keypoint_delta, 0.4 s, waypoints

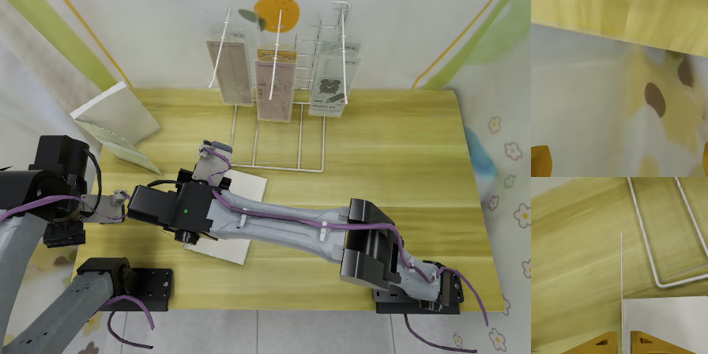R -132 601 233, -1 63 78, 93 29 -23, 2. L -410 595 130, -47 88 6, 13 14 -98, 69. Camera 749, -2 94 34, 100 2 0

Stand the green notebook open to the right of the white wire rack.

R518468441451509480444507491 L500500501502500495499499504
